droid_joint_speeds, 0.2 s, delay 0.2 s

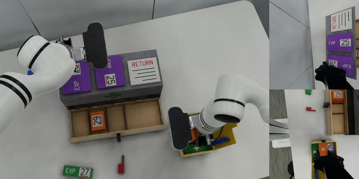R joints 50 88 -142 -88 64 75 -24, 288 -172 42, 0 1 -100, 100 -6 0, 40. L joints -82 -88 157 47 97 49 -134, 559 128 160, 46 -4 -88, -88 6 -47, 0. Camera 164 37 900, 33 -7 -94, -22 -98 0

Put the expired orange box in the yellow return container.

[-0.04, -0.04, 0.02, -0.02, 0.02, -0.04, -0.04, 0.12, 0.00, 0.00, 0.00, 0.00, 0.00, 0.00, 0.00, 1.00]
